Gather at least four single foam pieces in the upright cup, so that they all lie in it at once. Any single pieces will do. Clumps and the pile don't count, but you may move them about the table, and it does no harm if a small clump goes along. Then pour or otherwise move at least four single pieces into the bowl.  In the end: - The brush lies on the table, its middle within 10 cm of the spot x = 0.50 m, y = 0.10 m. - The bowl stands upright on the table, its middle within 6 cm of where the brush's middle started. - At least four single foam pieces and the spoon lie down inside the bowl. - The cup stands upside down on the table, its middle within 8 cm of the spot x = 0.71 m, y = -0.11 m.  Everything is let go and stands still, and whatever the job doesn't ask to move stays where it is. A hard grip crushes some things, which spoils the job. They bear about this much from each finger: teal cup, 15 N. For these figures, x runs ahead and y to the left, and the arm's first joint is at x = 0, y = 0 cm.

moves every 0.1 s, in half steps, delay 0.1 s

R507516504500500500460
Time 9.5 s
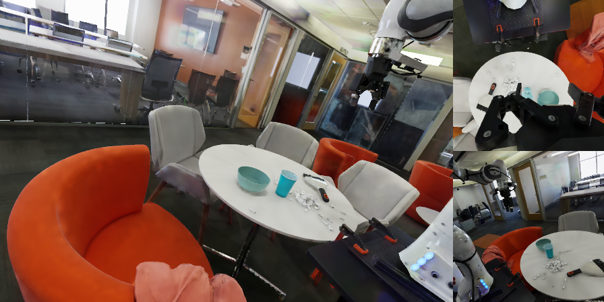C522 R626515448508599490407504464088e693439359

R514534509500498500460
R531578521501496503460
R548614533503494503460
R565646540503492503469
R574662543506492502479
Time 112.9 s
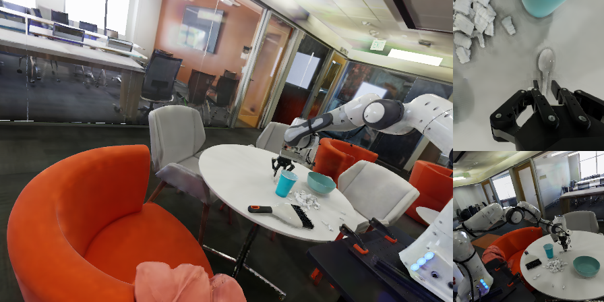C522 R619640544501600498401501511030e656512450

R494524506
R494524506
R493518508
R493514508
R493508508
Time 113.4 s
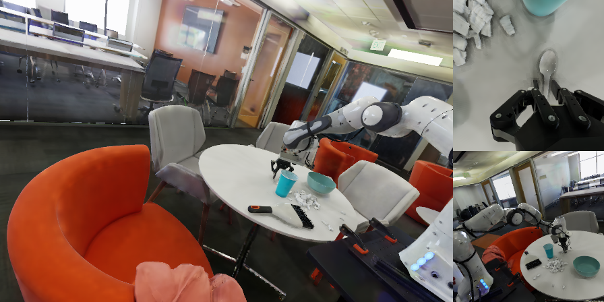C522 R619643544501600498401501511030e656514450

R493506508
R494504506
R496504505
R499504504
R501502503
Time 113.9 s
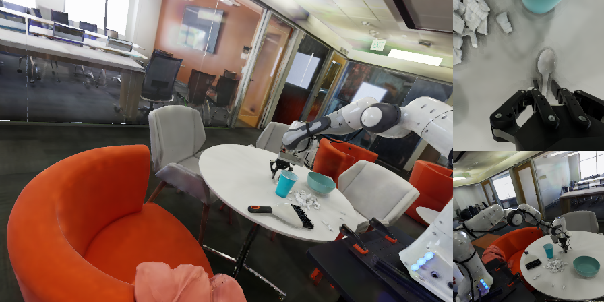C522 R618644545500600499401500510030e656515450

hold
hold
hold
hold
hold
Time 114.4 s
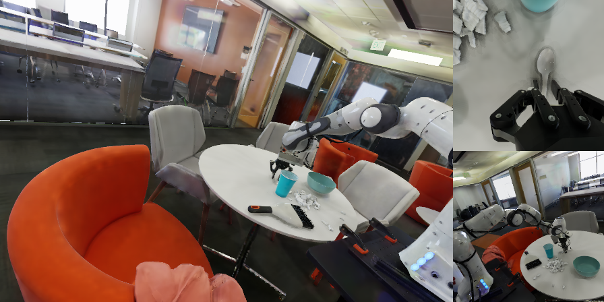C522 R618644545500600500401500512030e656516450

hold
R500500500500500500470
R500500500500500500470
R500500500499500502473
R501500498499500502483
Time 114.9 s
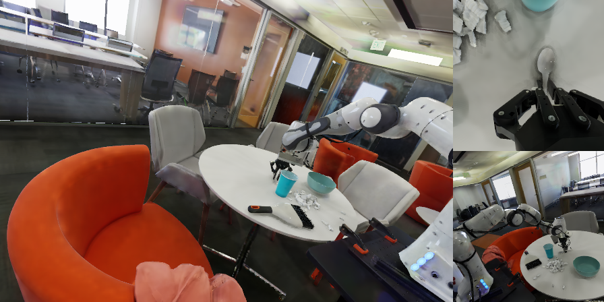C522 R618644545501600500401501512014e656516450

R501502498499500502490
R501502498499500502490
R501500498499500502490
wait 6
R499502496
R499500496
R499500496
R499500496
R499500496
R499500496
R499482496
R499464496
R535432501504492501490
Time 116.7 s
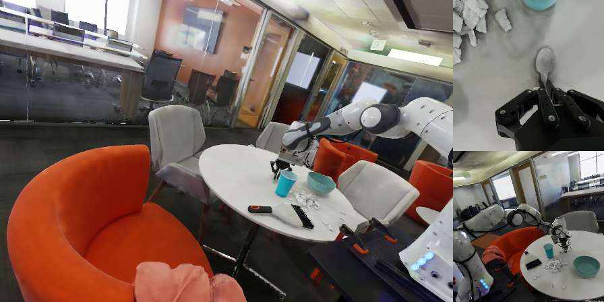C522 R618644546500600501401500512011e656515450

R568400504508484501490
R618392505514474502490
R656396501516466501490
R677408493519462500490
R679418487519458500490
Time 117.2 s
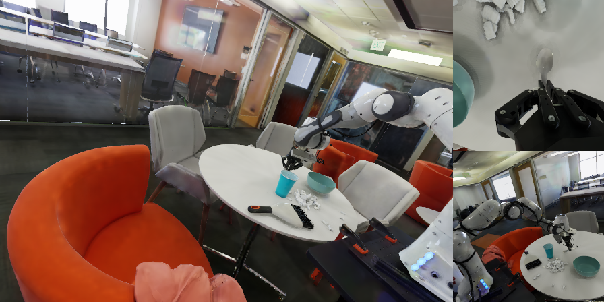C522 R635632552498599511400497501011e664502451

R671422485521456501490
R664422487521454501490
R659422489523454501490
R657420495523454501490
R632470495521460501490
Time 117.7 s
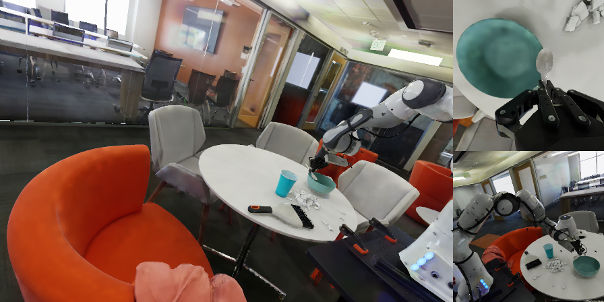C522 R670621554492597524403497477011e686488450

R607520495517466499490
R555556493511476499490
R513574498506484500490
R485566508504488499490
R478550516504490499490
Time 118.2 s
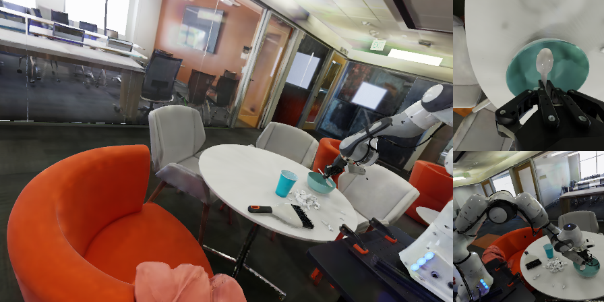C522 R689625552487595530407499464011e703489448

R484528522505492497490
R493516523503494497490
R495506522503494497490
R496502520503494497490
R496500518503494497490
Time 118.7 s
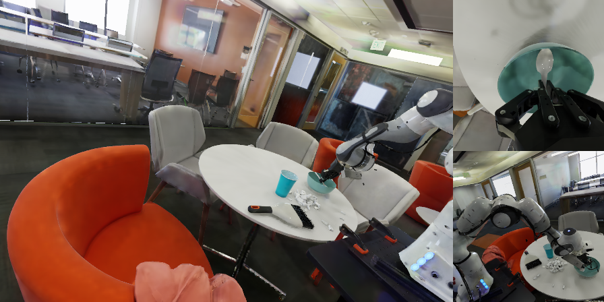C522 R687631552486594531407498463011e704494450

R496500518501494496490
R496500518501494496490
R494500517501494496490
R496502513
R498504508
hold
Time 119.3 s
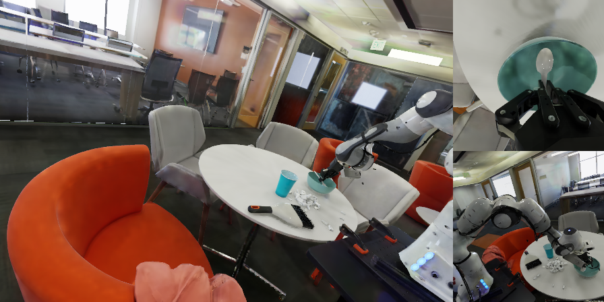C522 R686631554486594532408500461011e703494450

hold
R503500497
R503498497
R503498497
R503498497
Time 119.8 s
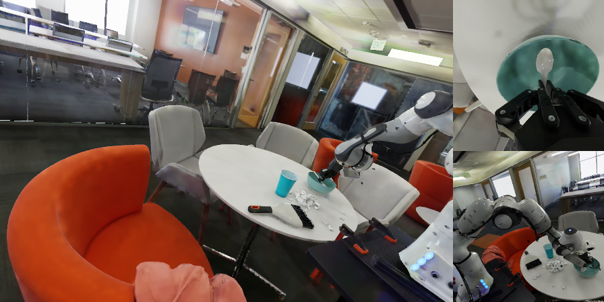C522 R686631554486594531408500460011e703495451

R503498497
hold
hold
R499496497
R499496497
R499496497
R501496498
R501496498
R501496498
R501496498
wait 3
R499500496
R499500496
R499500496500500500540
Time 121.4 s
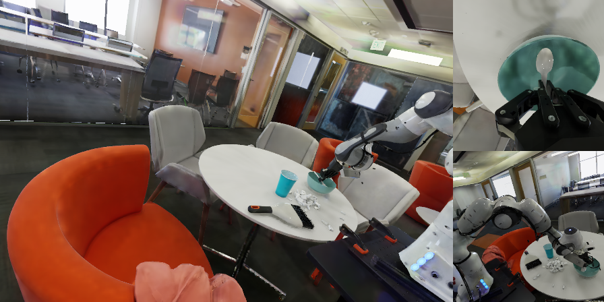C522 R686631555487594531408500461011e703495451

R499500496500500500540
R501500498500500500540
R500500500500500500540
R500500500502500501540
R500500500502500501540
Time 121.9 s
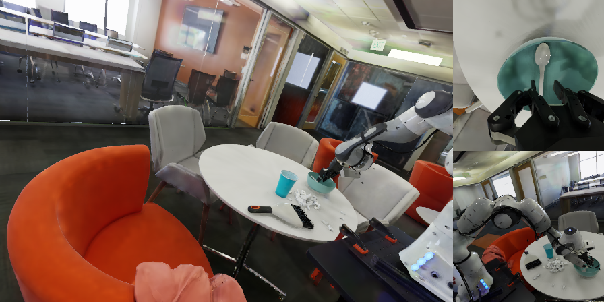C522 R686631554487594531408500460045e703495451

R499500502502500501539
R501500503502500501529
R501500503502500501520
R501500503502500501511
hold
